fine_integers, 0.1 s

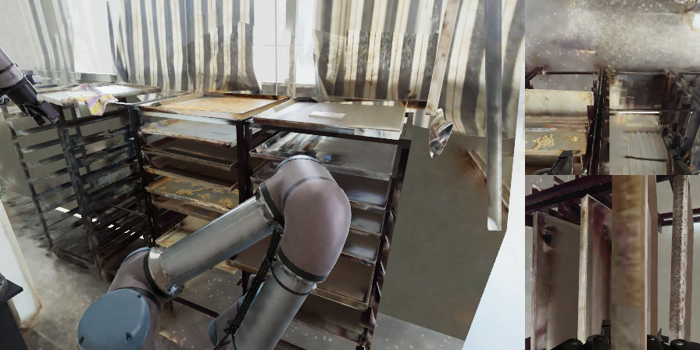R 487 -476 682, 88 1 -48, 48 0 88, 24. L 372 377 1117, 45 2 -89, 0 100 2, 87. Camera -233 -712 1372, 83 40 -40, 43 -90 -1
48715,-47553,68191,15603,15792,9375,2386,37238,37672,111729,76,26701,313,8736

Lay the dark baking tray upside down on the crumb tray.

46213,-47661,69650,15781,16096,9202,11,37239,37673,111732,75,26700,314,8739
